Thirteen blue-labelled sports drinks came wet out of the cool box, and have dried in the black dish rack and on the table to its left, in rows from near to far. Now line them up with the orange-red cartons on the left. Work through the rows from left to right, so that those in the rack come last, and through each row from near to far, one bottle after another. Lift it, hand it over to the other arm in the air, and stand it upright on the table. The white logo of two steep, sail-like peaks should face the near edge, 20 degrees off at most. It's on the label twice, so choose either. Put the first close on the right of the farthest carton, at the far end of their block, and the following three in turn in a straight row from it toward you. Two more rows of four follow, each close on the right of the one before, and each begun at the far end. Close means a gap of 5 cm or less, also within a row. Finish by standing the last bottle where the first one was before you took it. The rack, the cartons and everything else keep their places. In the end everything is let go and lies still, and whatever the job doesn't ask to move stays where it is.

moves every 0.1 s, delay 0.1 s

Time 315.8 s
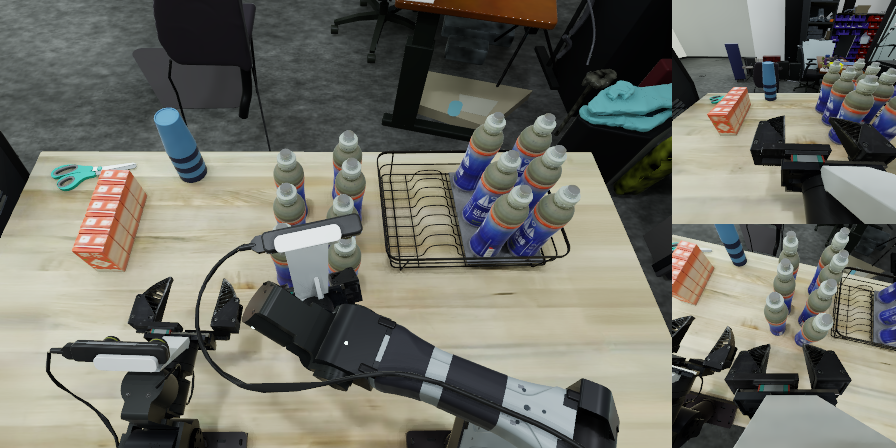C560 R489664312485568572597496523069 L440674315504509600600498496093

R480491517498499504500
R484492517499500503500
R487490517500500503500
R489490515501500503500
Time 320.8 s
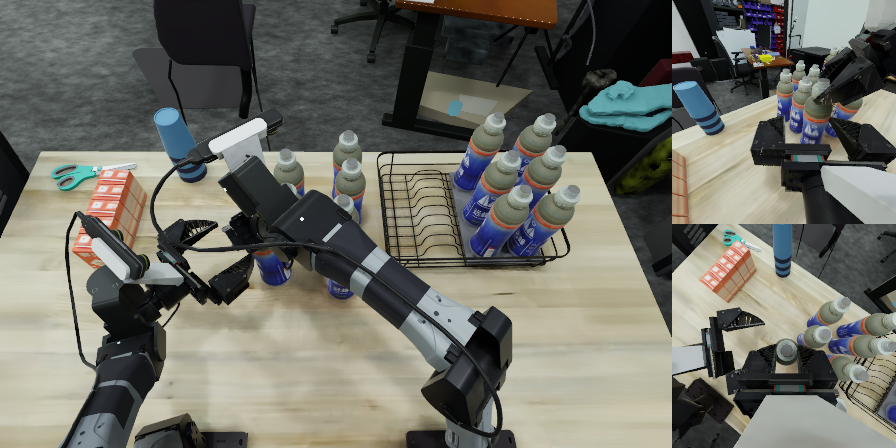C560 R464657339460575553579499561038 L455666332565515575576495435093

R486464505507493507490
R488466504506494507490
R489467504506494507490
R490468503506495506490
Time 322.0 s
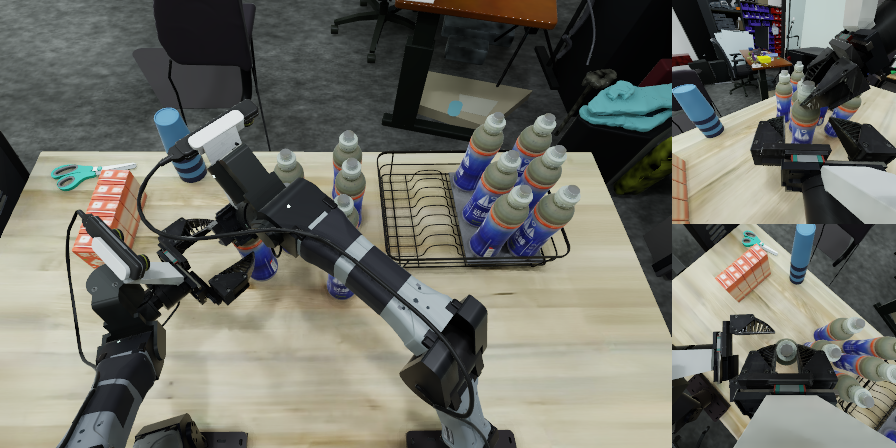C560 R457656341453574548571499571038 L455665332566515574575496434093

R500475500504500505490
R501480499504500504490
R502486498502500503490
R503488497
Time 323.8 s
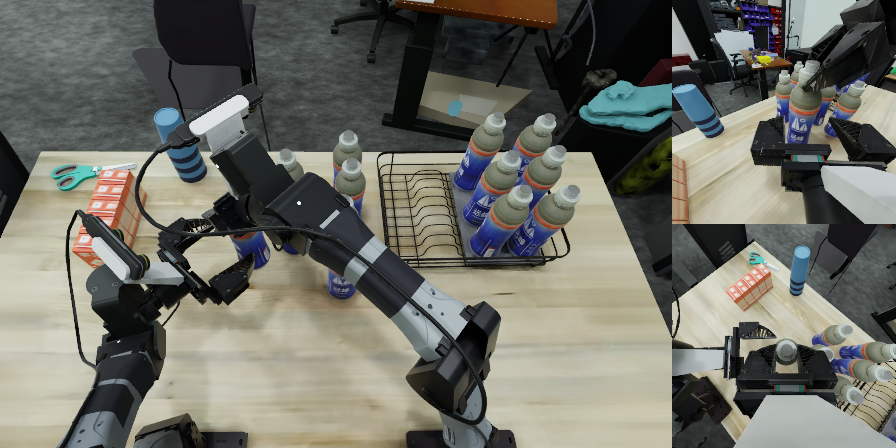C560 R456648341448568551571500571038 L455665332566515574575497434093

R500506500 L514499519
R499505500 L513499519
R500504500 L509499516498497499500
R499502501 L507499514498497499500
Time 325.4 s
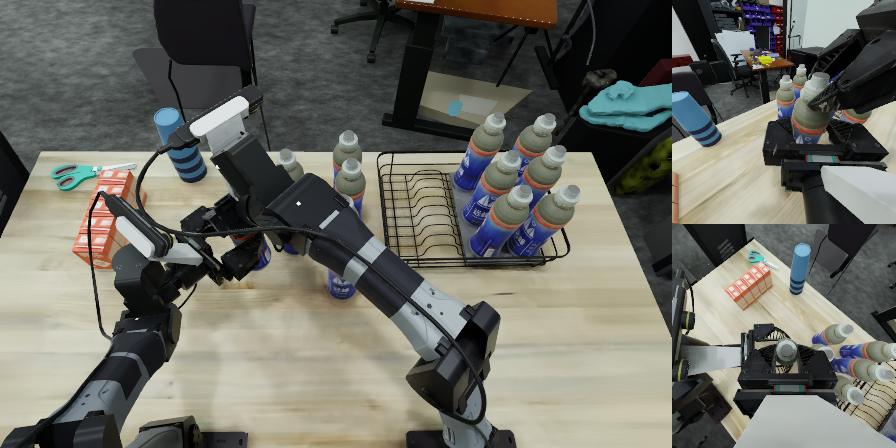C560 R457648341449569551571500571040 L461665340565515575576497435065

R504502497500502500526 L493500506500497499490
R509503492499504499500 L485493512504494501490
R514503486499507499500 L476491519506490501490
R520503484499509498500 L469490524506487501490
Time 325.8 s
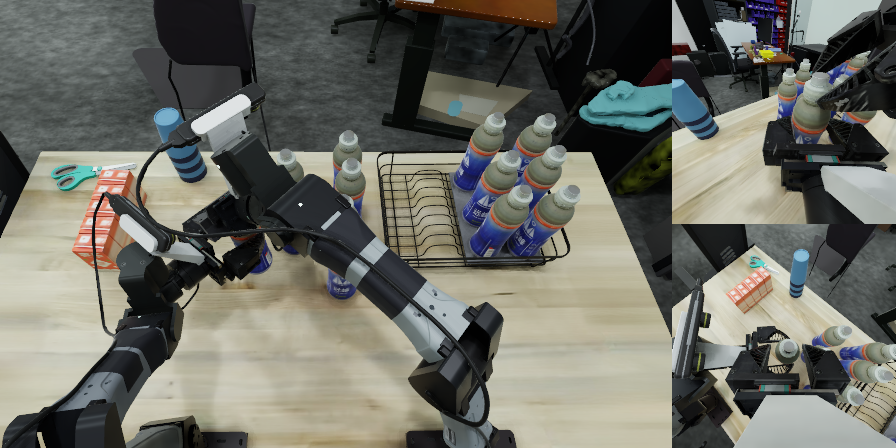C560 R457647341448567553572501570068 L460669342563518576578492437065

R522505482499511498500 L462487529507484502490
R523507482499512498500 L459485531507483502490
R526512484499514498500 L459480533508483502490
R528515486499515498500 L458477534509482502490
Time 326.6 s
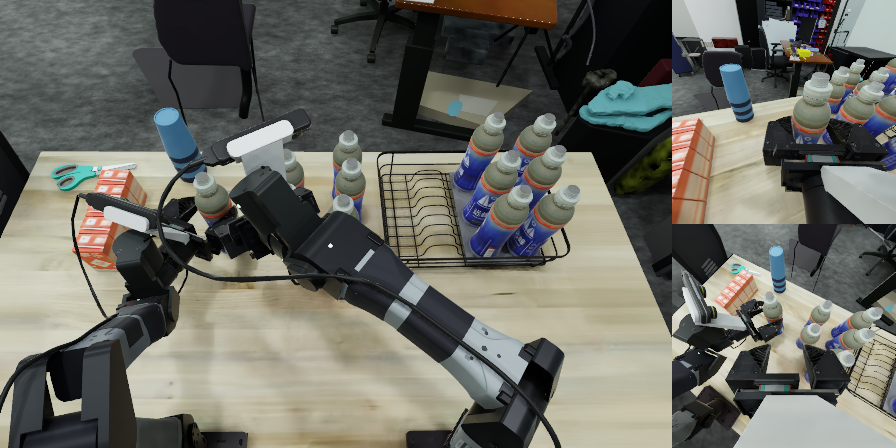C560 R470645334458564565585503553068 L442674358536520591593491465065

R528529498500514497500 L455475532509482503490
R527530501500514496500 L454474532509482503490
R525532504500515496500 L454473531510481503490
R523532508500515496500 L453472531510481504490
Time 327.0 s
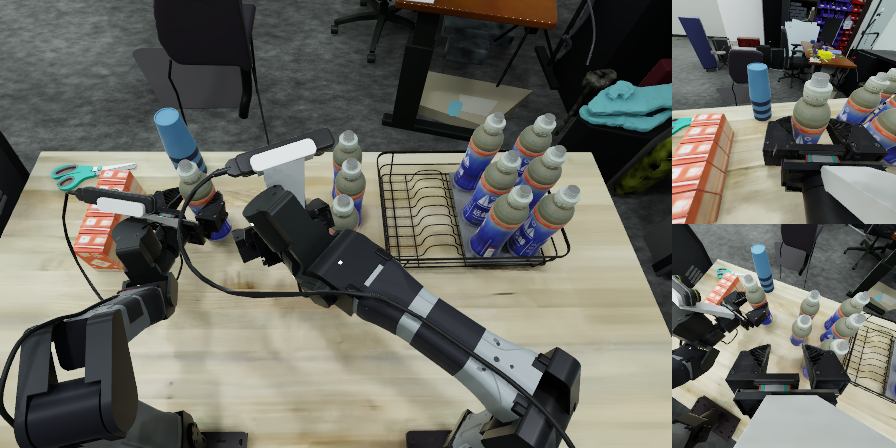C560 R476650335465562570591503542068 L431676367521521596598492481065

R520532512499516496500 L453472530509481504490
R517531514499516496500 L452471530509481504490
R513532517499515496500 L450471528510480504490
R510538518498513494500 L449472527510480504490
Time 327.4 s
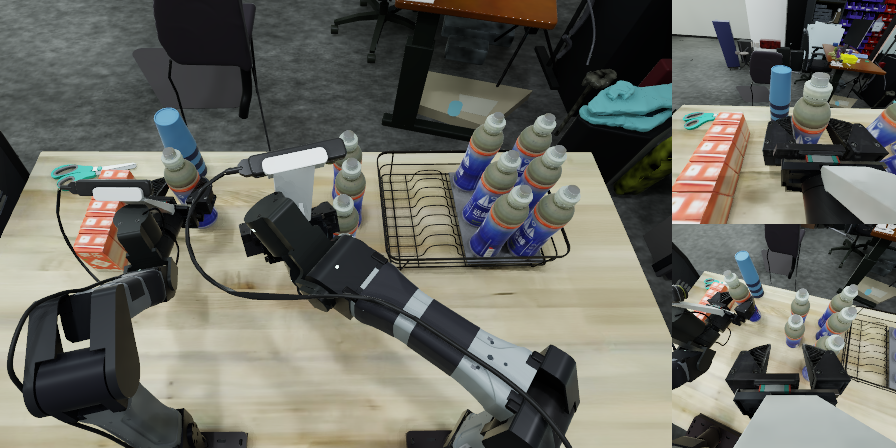C560 R478652338473559576595505530068 L421677376504521598600493497065

R509539517497512493500 L448474523510479504490
R509534515498511494500 L449472520511480504490
R510526513499509495500 L458469515511484504490
R510518510499507495500 L462470512510486504490
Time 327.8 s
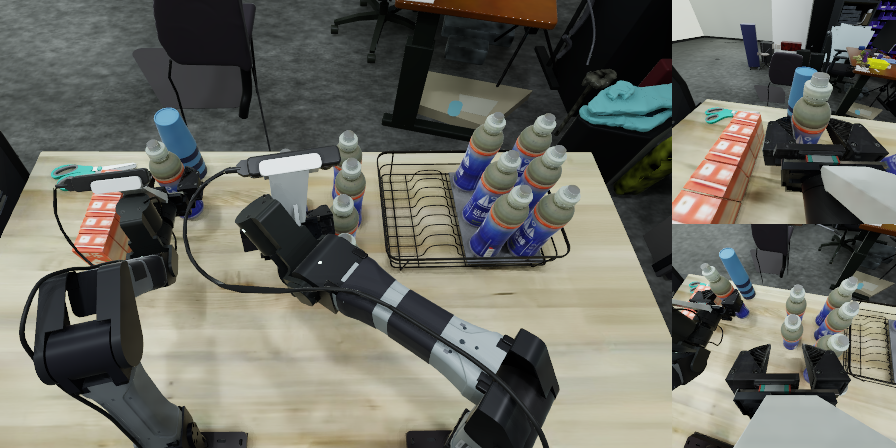C560 R478659342480560577597504523068 L410680383488520597599495514065

R510517507499505495500 L467471510510488504490
R509517505498504495500 L469471509510489504490
R508517505498504495500 L472472508509490504490
R508517505498504495500 L476471506509492504490
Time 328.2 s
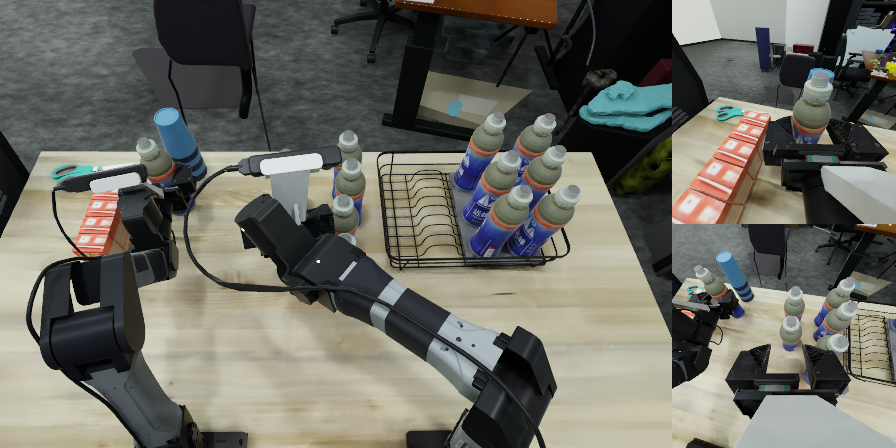C560 R478659343481559578598504521068 L404681386479518596597495523065

R508517504498504495500 L479474504508494503490
R507515503498503495500 L482477503507495503490
R506510501499502497500 L483480503506496503490
R504506500 L483483503506496503490
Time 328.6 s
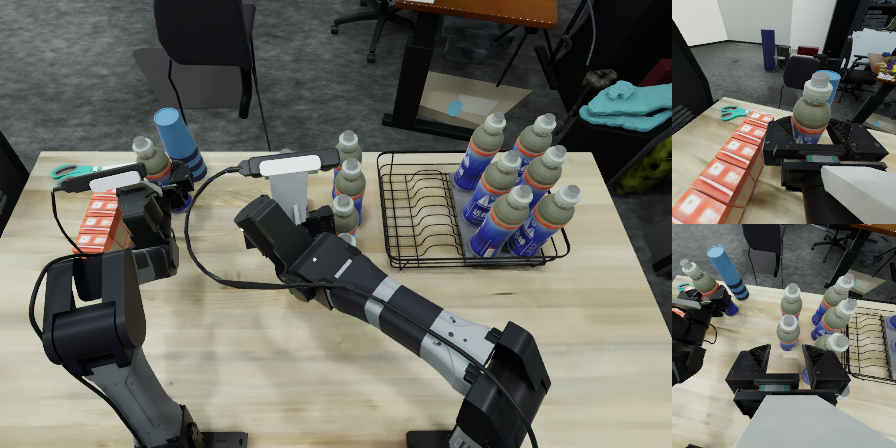C560 R480662344485561578598501518068 L402681387475517595596495526065

R503504500 L484485502505496503490
R502504499 L485485502505497503490
R501504499 L485485501505497503490
R501504498 L485485501504497503490
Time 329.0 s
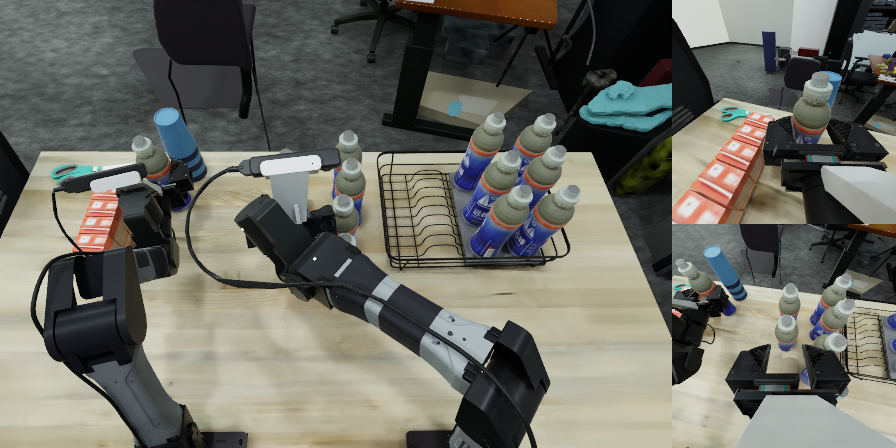C560 R480662345486560578598501517068 L402681387475516595596495526065

R501504498 L486485500504497503490
R500503499 L486485500504497503490
L486485500504497503490
L487485500504497503490
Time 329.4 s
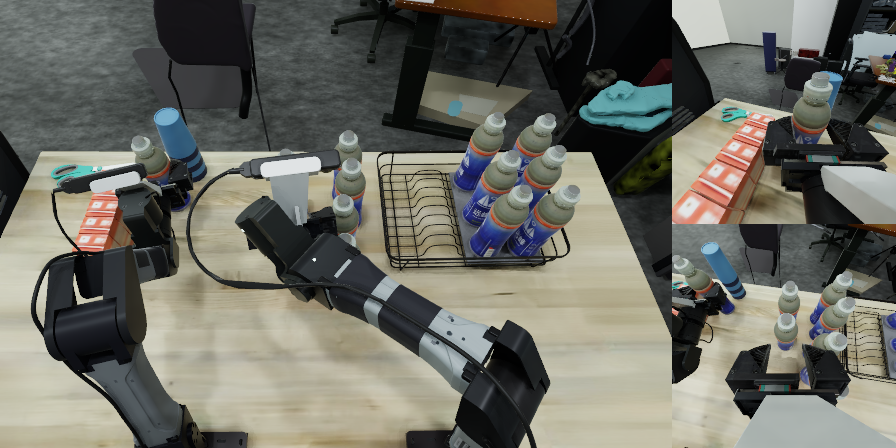C560 R481663344486561578599500517068 L401681387474516595596495527065

L491486501503498502490
L497486502503499502490
L501486503503501502490
L503489502502501502490
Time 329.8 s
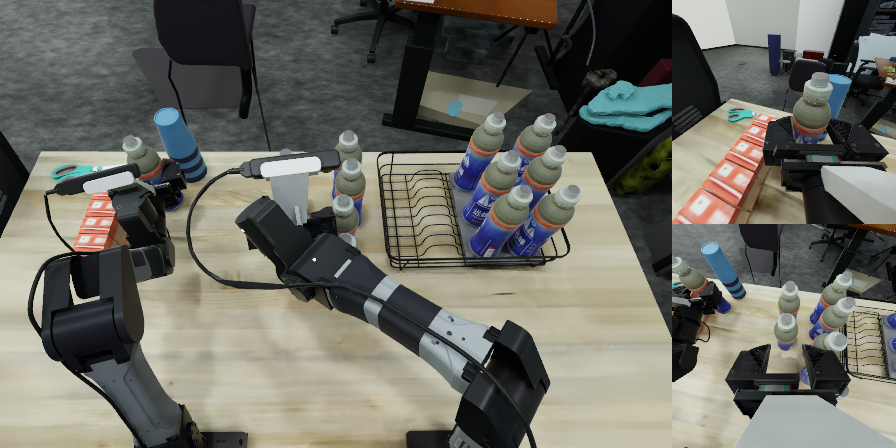C560 R481663344486561578599500517068 L397680387471514595595496530065

L503492501
L503493500
L503493500
L503494500
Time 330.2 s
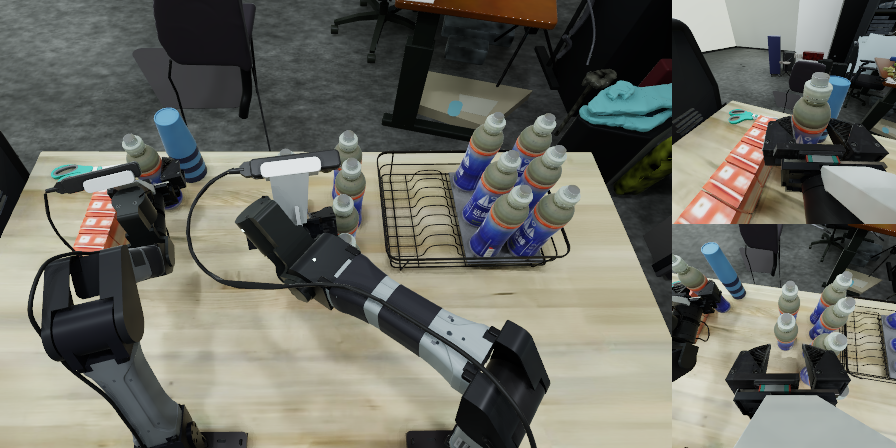C560 R481663344486561578599500517068 L397679387471514595595497530064

L502493500
L501494500
L501494500
L501495500
L500495500
L500495500
L500495500
L500495500
L500495500
L500495500
L500496500
L500497500
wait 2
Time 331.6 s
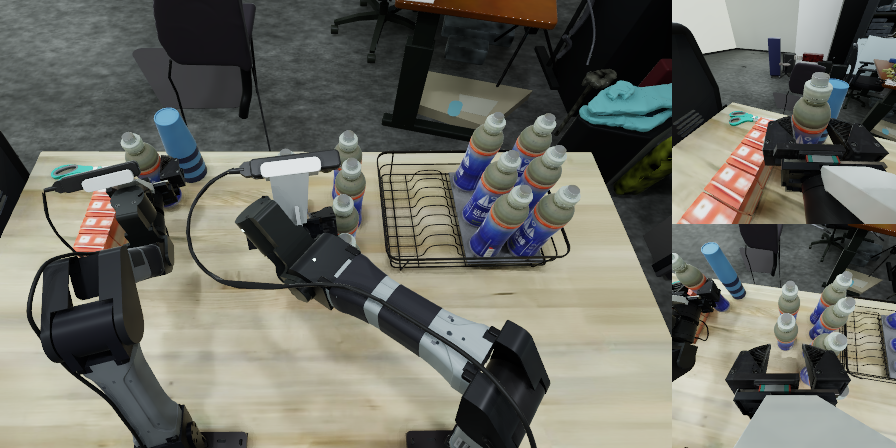C560 R481663344486561578599500517068 L397678388471513595595497530064

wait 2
R497502514500503500500 L500504500
R495503527500507500500 L500508500499500499490
R494502537500507500500 L500511500
R497497539501506501500 L500515500497500499490
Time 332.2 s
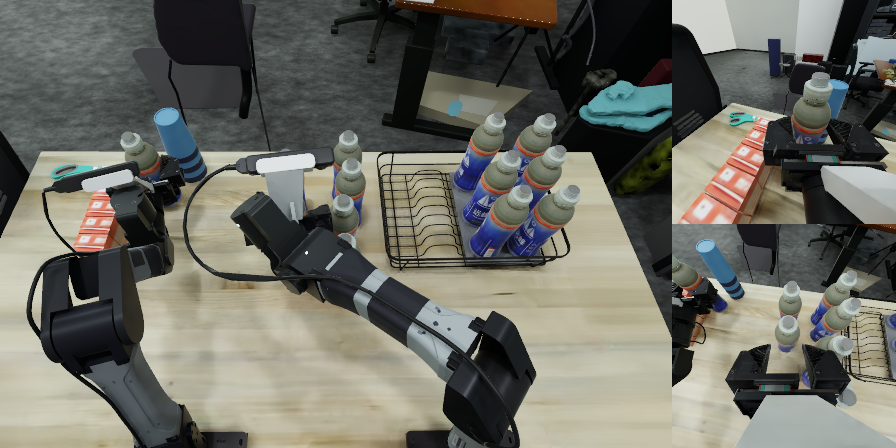C560 R479666348489563577599499515068 L397678388471512595595497530064

R500490533503504502500 L500517500497500498490
R499487527503502502500 L500519500496500498490
R498488517502501502500 L500519500496500498490
R496489511 L500519500496500498490
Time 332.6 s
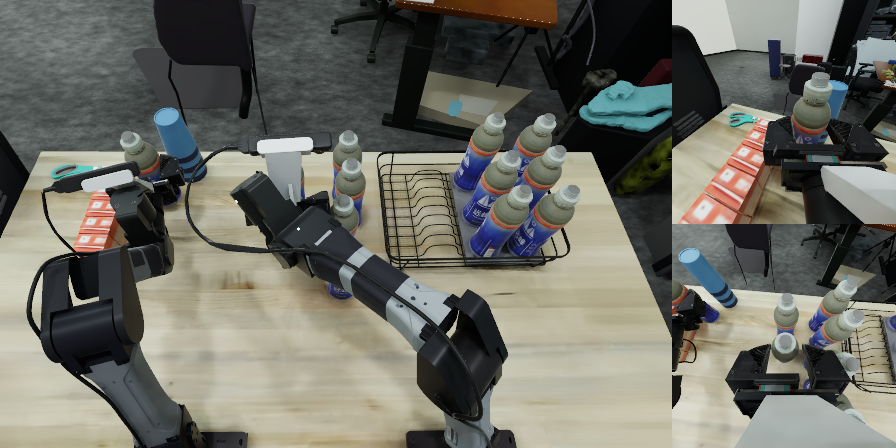C560 R479668358493562578600499510068 L397677388471512595595497530064

R496491506502499501495 L500519500496500498529
R497491505501499501495 L500520500496500498529
R497492505501499501492 L500520500496500498523
R497491505501499501495 L501536496491500497500
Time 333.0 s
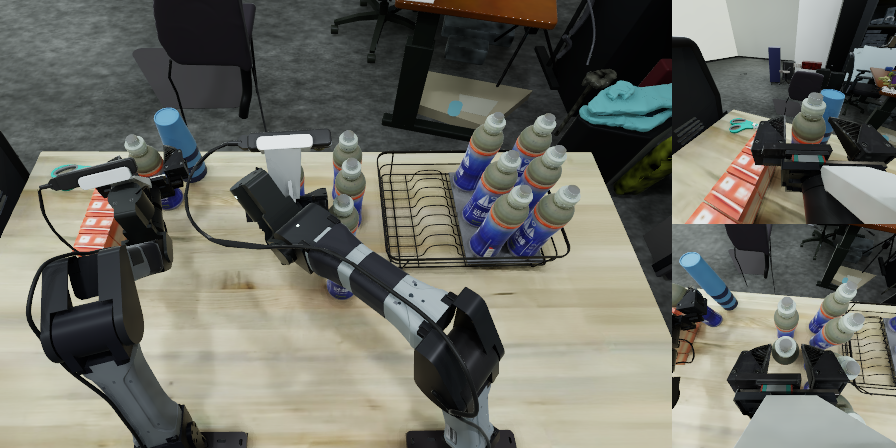C560 R479667359493562578600500510063 L397672389471506595595497530092

R498493504501499500460 L504538487491500497500
R499496503501500500460 L507535478491500497500
R500499501500500500461 L510528467492500498500
R500500501500500500463 L512510462496501499500
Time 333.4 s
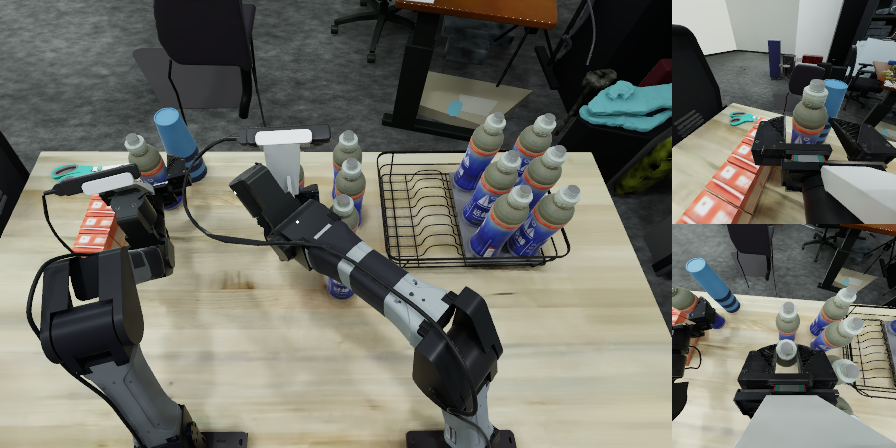C560 R478665360492561579599500510038 L398679385471513595595497530092

R500490501500497500463 L515496461499503500500
R499480500501494500463 L518497462499505500500
R498471499501491500490 L523502463498509499500
R497461499502489501490 L526505464497513499500
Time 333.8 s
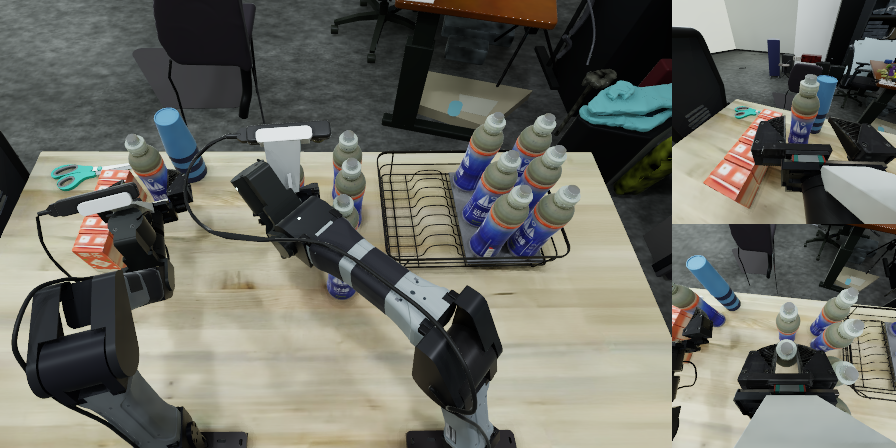C560 R478665360490563577599500513038 L402675374472512595596496528092

R494453499504488502490 L531504467497518500500
R491444500506487504490 L533503468497521500500
R484439500509486506490 L533505469496523501500
R480437499509486507490 L536507469495525501500
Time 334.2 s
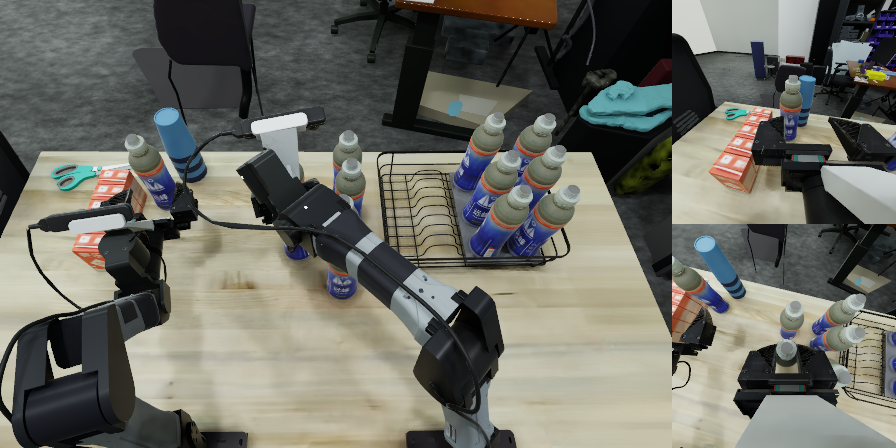C560 R477662358483568571596497526038 L410671364487510599599495513092

R475445496509486506490 L538507468495526501500
R472452494508486506490 L540507467496527501500
R469461493508487506490 L541507467496527501500
R468466491507488505490 L541508467496527501500
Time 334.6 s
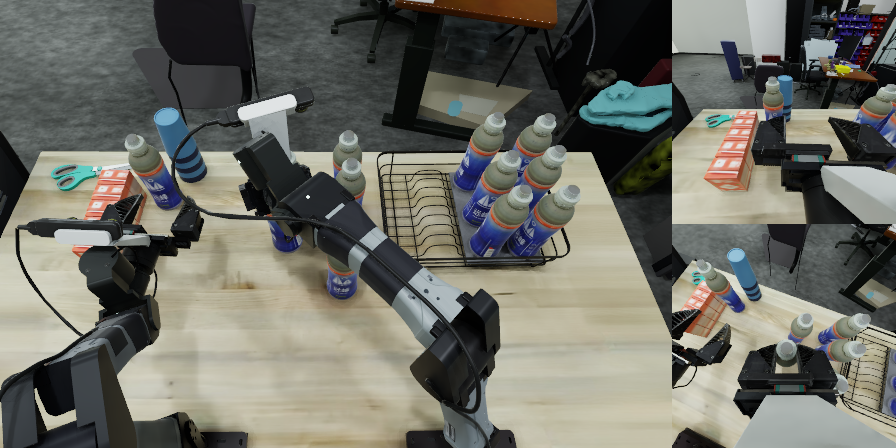C560 R471655358472567569592499539038 L419667355510511599599496491092

R464468488507488505490 L541508466496527501500
R461465486507487506490 L540507465497527501500
R461463485507487507490 L540507464497528501500
R464461486507488508490 L539507465497526501500
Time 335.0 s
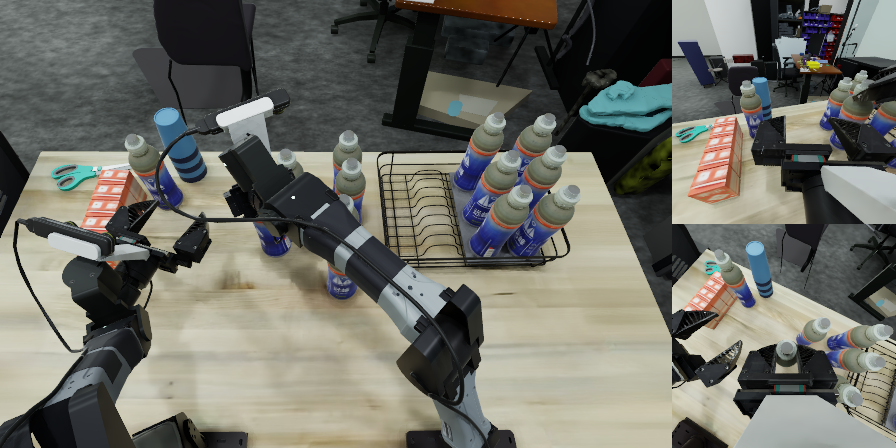C560 R462658356465568565587498549038 L429664347533512594594497467092

R473460489507492508490 L530509473497521501500
R477460490507493508490 L528508479498518501500
R479460491507494507490 L525510484498515500500
R480460492508494508490 L523507487498514500500
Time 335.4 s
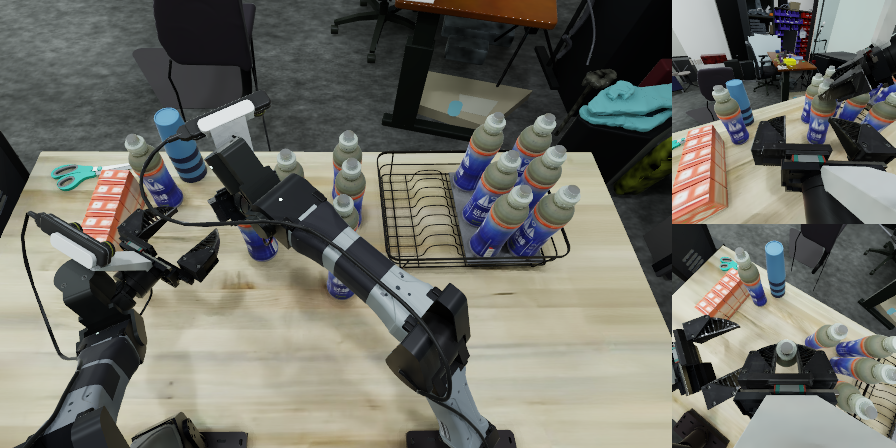C560 R456658354460568561583499556038 L437663340550513585586497450092

R480460491508494508490 L521506488498512500500
R481461491507494508490 L518505494499509501500
R482460492507495508490 L516503499501507501500
R483460492507496508490 L514504503500505501500
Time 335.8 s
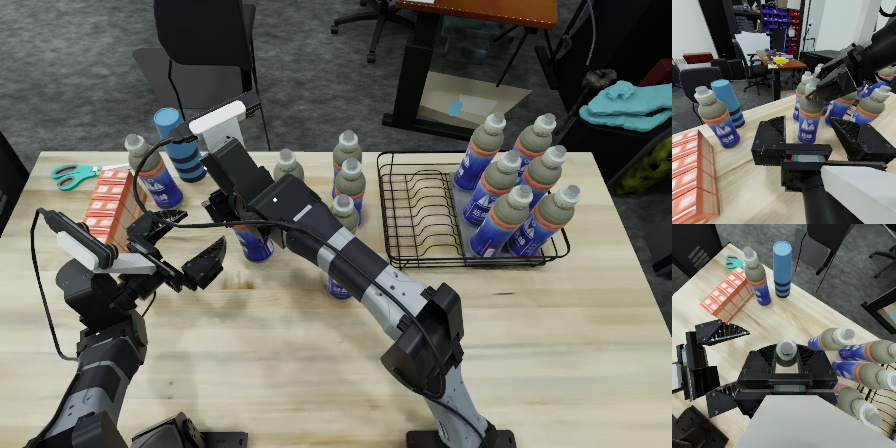C560 R453658353457568559580499559038 L442664338557514581582496443092

R484460491507496508490 L512505505499504501500
R484459491507496508490 L510507507498503500500
R485459492507496508490 L507508508
R487459492507496508490 L504509506
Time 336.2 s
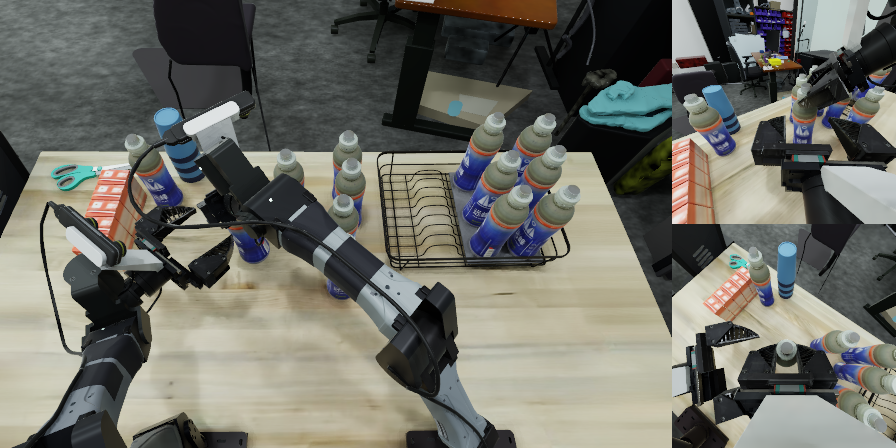C560 R451658352456568558579499561038 L445663338560513579580497440092

R489460493507497508490 L502507505
R490460493507498508490 L501506504
R490460493507498508490 L501506504
R490460493507498508490 L502507503
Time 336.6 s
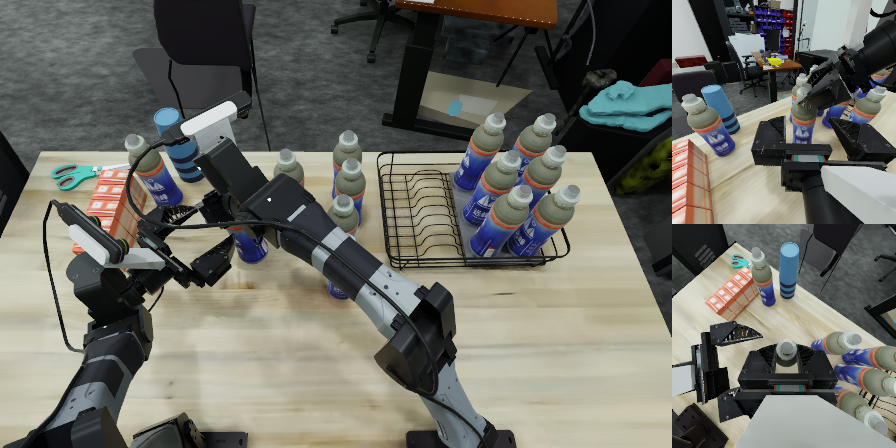C560 R450658352455568558578499562038 L445663339560513579580497440092

R492462494507498508490 L502507503
R495467496506499507490 L501506502
R502474497504500505490 L501503501
R506477498503501503490
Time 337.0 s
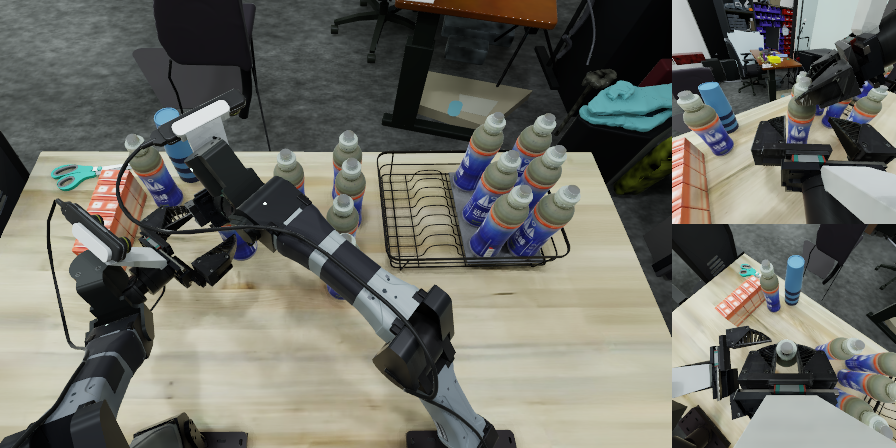C560 R446655351451564559577500564038 L446665340560515578579495439092

R506478498502501503490
R505483499502501502490
R503490500
R502499501
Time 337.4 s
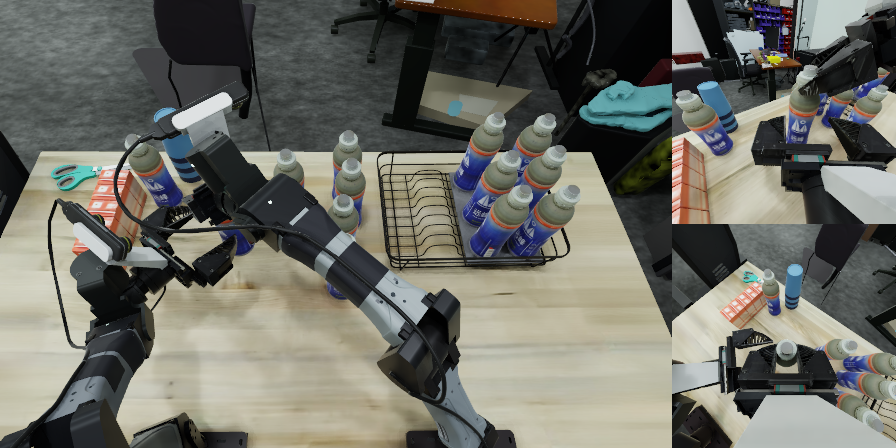C560 R447649350449561561577500564038 L446665340561515578579495439092

R501504501
R501507501
R501506502
R500505502
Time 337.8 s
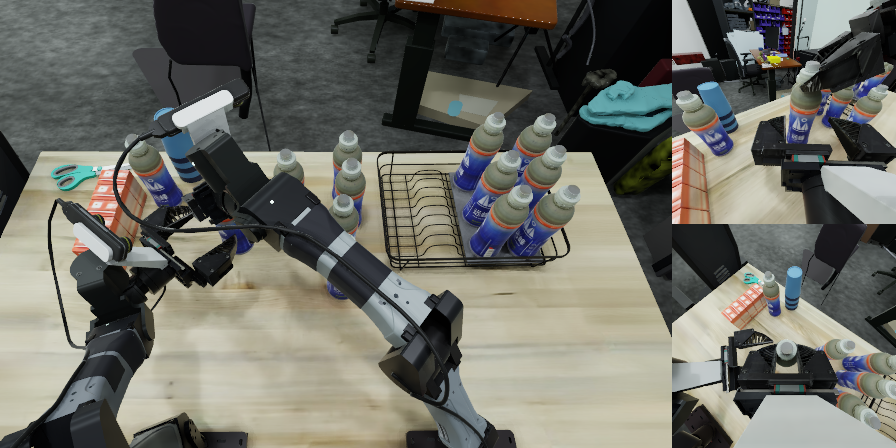C560 R447648350449561561577501564038 L446665340561515578579496439092

R500505502
R500505502
R500505502
R500505502
R500505501
R499504501 L506500509
R499504501 L512499517
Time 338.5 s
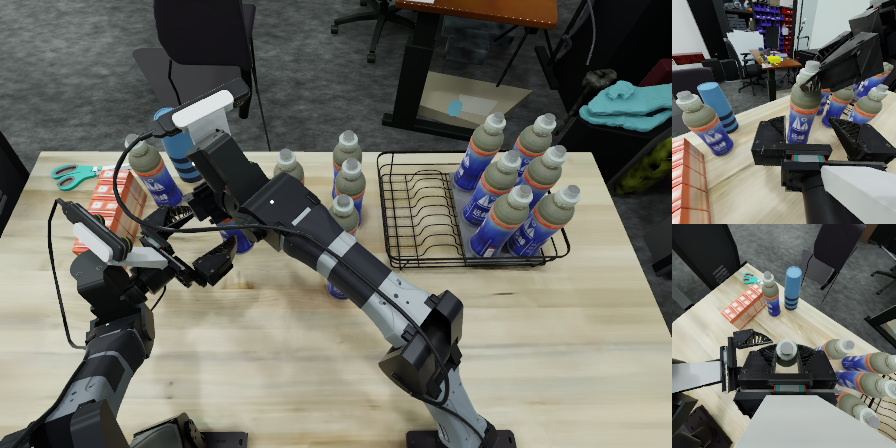C560 R447648350450561561577500564038 L446665340561514578579496439092

R499504501 L514500520
R499504501 L511500520499498498500
R499504501 L507500517499497498500
R499504501 L505501514498497497500
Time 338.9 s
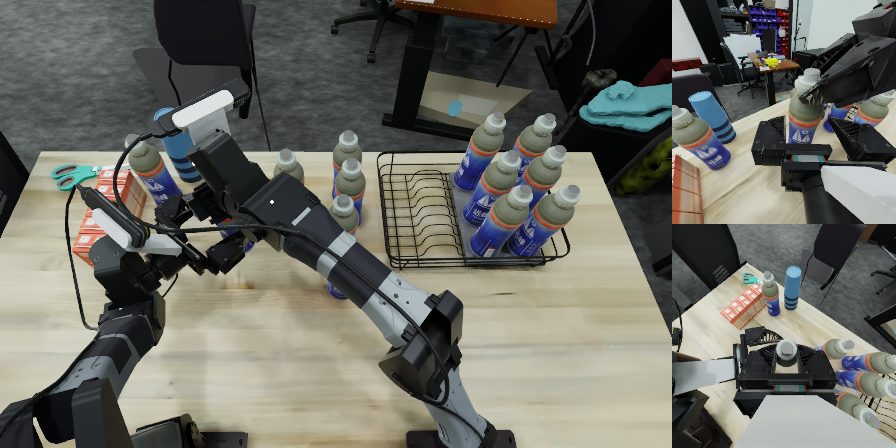C560 R447648350450561561577500564038 L451664346562514577578499437092

R499504501 L501502509497497497495
R499504501 L499501505497498497495
R499503501 L498501502498498498491
R499503501 L499501501498499498494
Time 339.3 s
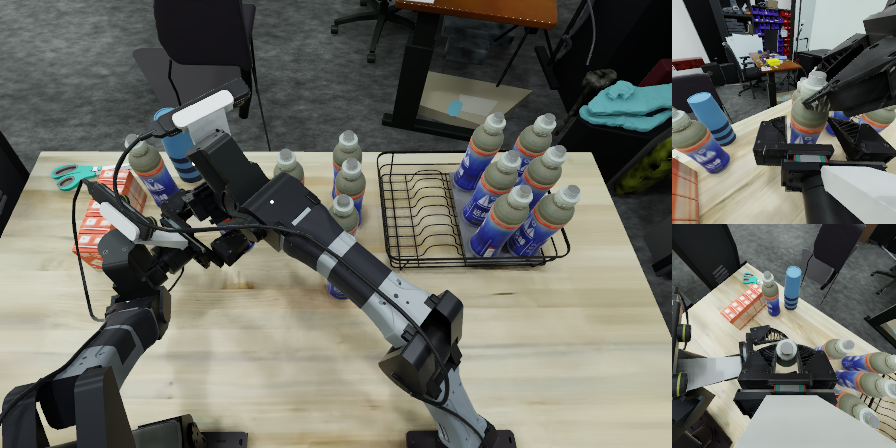C560 R447648350450561561577500564038 L452664349561513578579498439086

R499503501 L499502501498499498491
R499504501 L500502500498500498493
R499505500 L500501500498500498460
R500504500 L500501500499500499460
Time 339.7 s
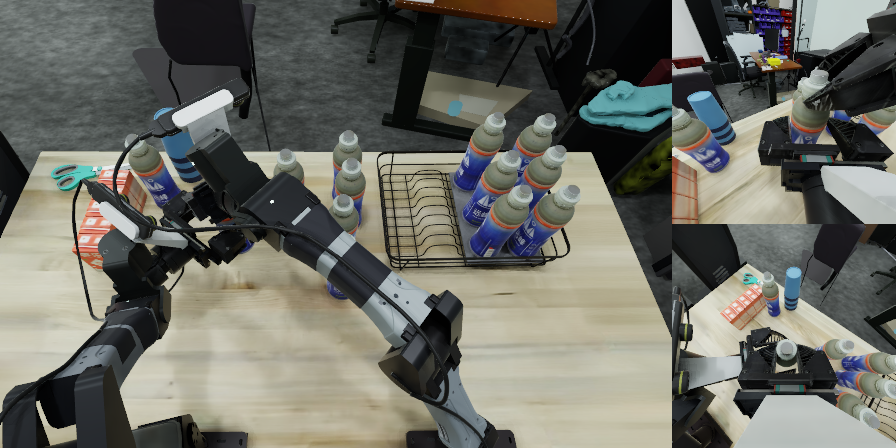C560 R447648350450561561577500564038 L452665349560514579580497440070

R500502501 L502499499500501499460
R500502501 L502499499500501499460
R499503500500500500531 L502500498499501499460
R499504499499500500531 L502500498
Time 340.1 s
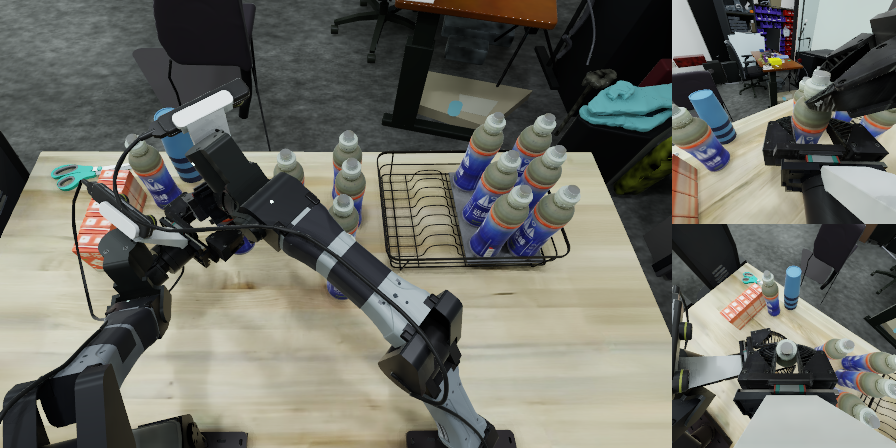C560 R447648350450561561577500564040 L452665350560514579580497440065

R504504494499500500526 L492501500500497499490
R512512486496499497500 L483496502503494501490
R520515478495500495500 L471496505504489501490
R524515473495501495500 L461498508504484502490
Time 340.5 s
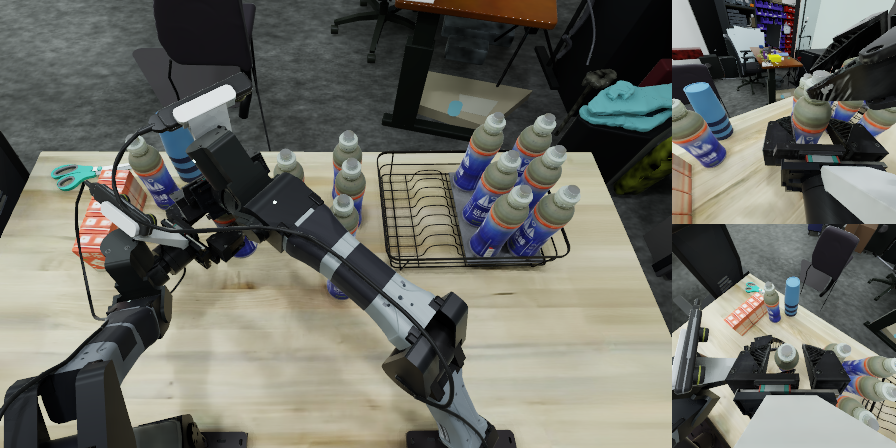C560 R447643351447556564577501563068 L451667349559515579580493441065

R529519476496504496500 L453500510503481502490
R532526479496507496500 L450501511503479502490
R533536488496511496500 L450500510503479502490
R533542496497514496500 L450500510503479502490
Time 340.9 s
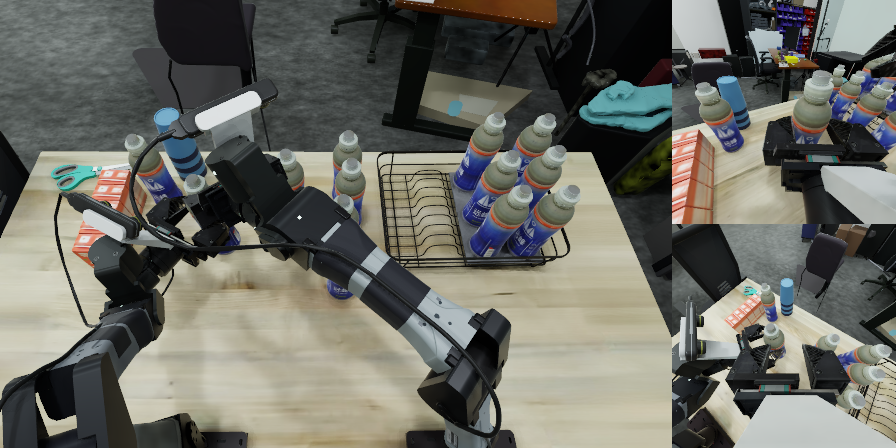C560 R455639347449552568581502559068 L440668352546515588589493454065

R532548503497517496500 L450499509503479502490
R533551506496518495500 L449498509504479502490
R534550509497519495500 L448498509504479502490
R535547510498519496500 L448498508503478502490
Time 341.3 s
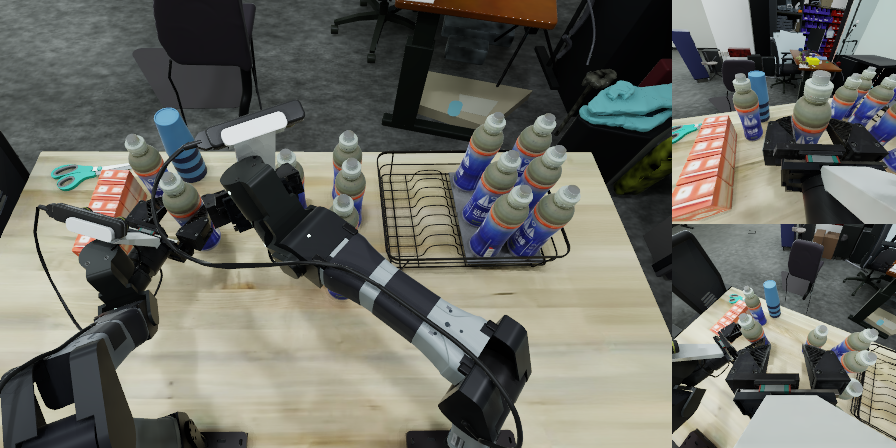C560 R462644350459548578589503545068 L428670356530514594595493471065

R536545510499519496500 L448498509503478502490
R537544510499519495500 L447493511505477503490
R538544512498519495500 L447490513506477504490
R536544514498518494500 L449487514507477504490
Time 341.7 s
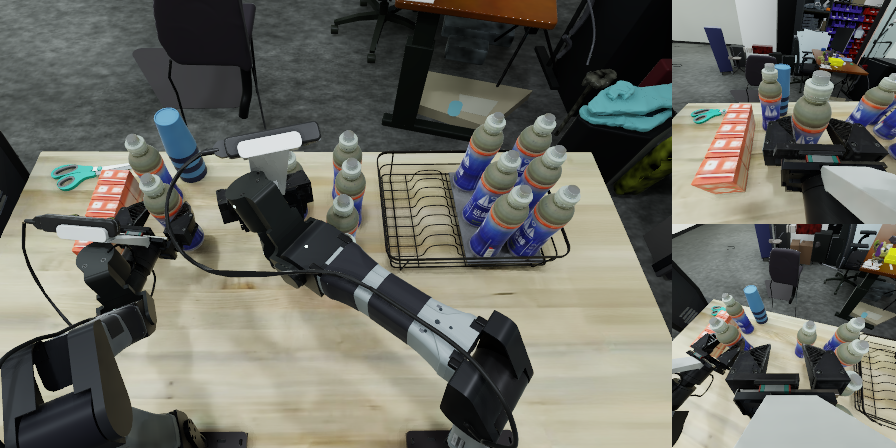C560 R468648355471542586595505529068 L416676358512517598599492489064

R532543511496514494500 L456480513508481505490
R526548510495511492500 L461477513509483505490
R521552510493508491500 L465475512509486505490
R517555510492507491500 L468477511508487505490
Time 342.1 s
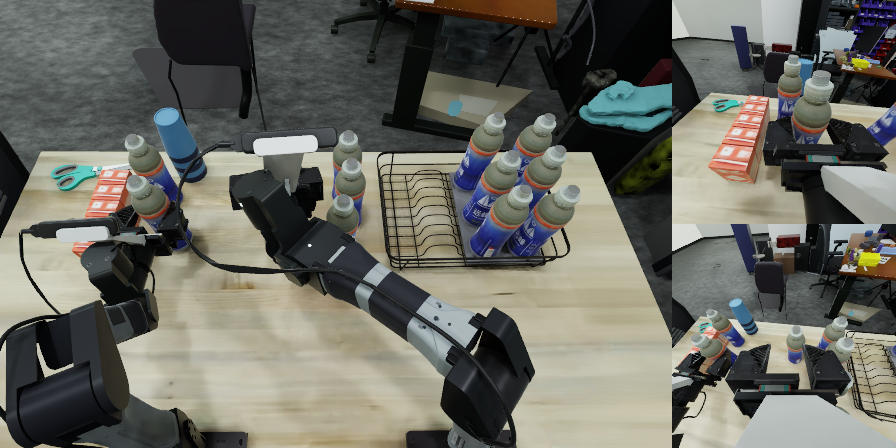C560 R474647360481536591598508517068 L407680361497517598600492505064

R515557509492505490500 L472478510507489505490
R512553506492504491500 L476475508508491505490
R511549504492503491500 L480476507508493505490
R510549505491502491500 L483479505507494505490
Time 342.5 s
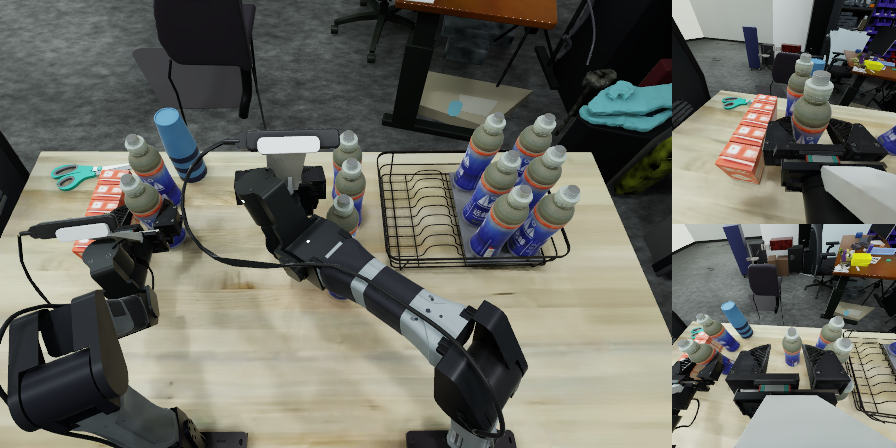C560 R476649363486536592599507513068 L403682363490517598599493511064

R509549507491502491500 L485481505506495505490
R508547508492501492500 L485484505505495504490
R506542507493501492500 L486486505505495504490
R505537504493500493500 L486485504505496504490
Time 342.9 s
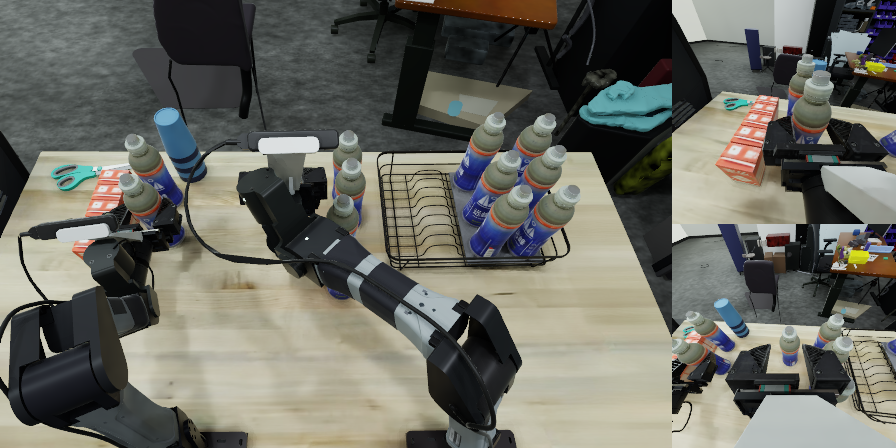C560 R477653365488537592599506511068 L402682363489516598599493512064

R505536502493500493500 L487486503504496504490
R505533501493500493500 L488485503504496504490
R505533501493500493500 L487485503504496504490
R505533501493500493500 L488485503504496504490
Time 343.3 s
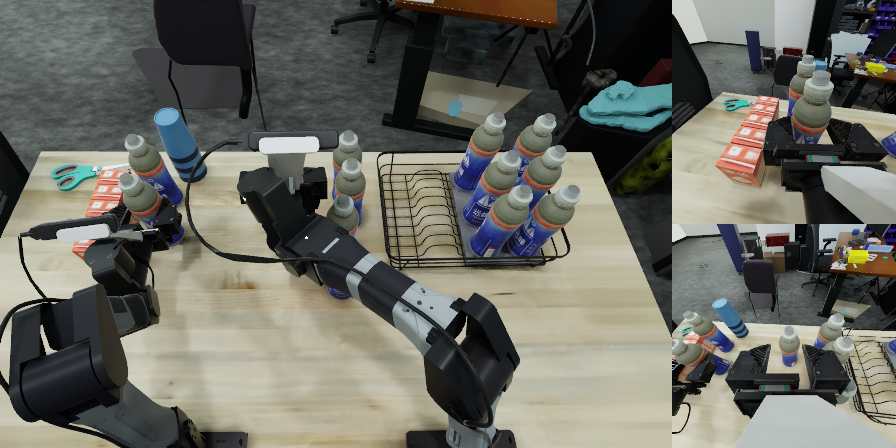C560 R477653366488537592599506510068 L402682364489515598599493512064

R505535501493500493500 L488485503504496504490
R504532500493499494500 L488486502504496504490
R503524498495499495500 L490486501504497503490
R502516497497499497500 L493487501503498503490
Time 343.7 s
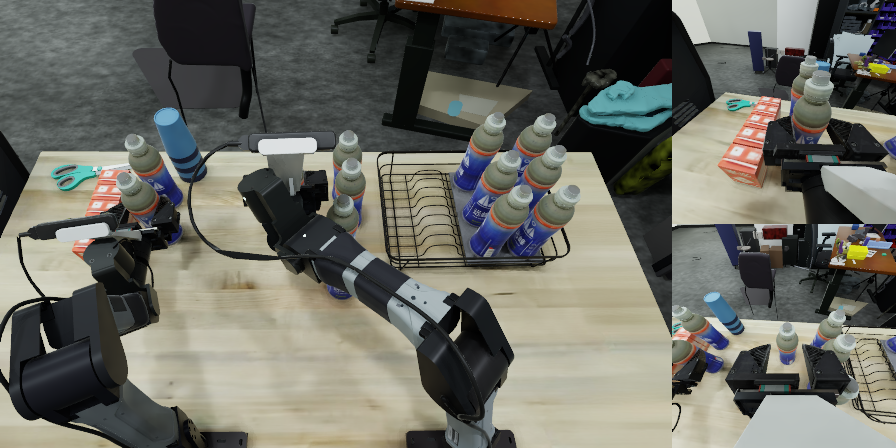C560 R478658367490541591600503509068 L401681364487515598599494514064

R501512497498499498500 L497489501503499503490
R500510497498499498500 L500492501
R500505498 L501494500
R500503499 L501497500
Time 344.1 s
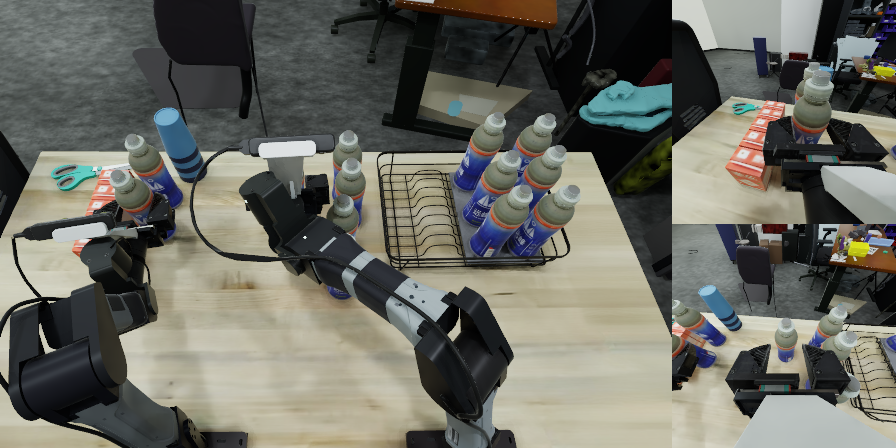C560 R478661366491543590600501510068 L398679364484512598599496517064

R500502499 L501498500
L501498500
L501498500
L501498500
L501498500
L501498500
L501498500
L501498500
L501498500
R499502514 L501501500499501500490
R497504528 L501504500
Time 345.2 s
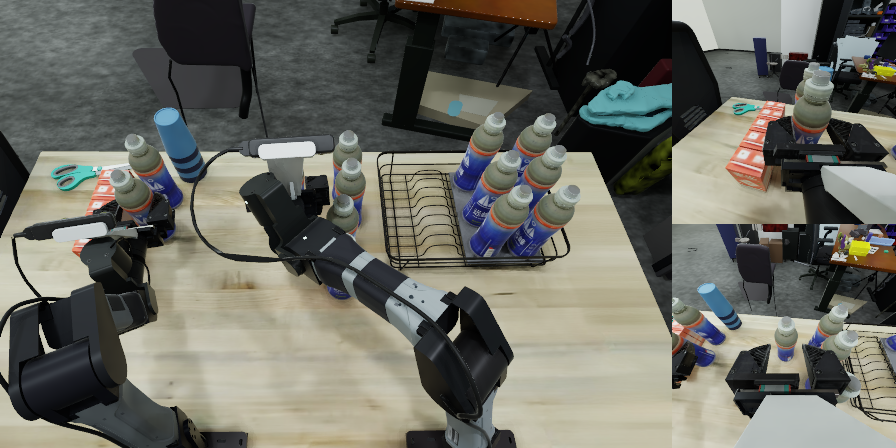C560 R478662366491543590599500510068 L398679364484512598599496517064

R496504538 L501506500
R495498541 L500509500498500499490
R494489533503499502500 L500511500497500499490
R493485527503498503500 L500513500496500499490
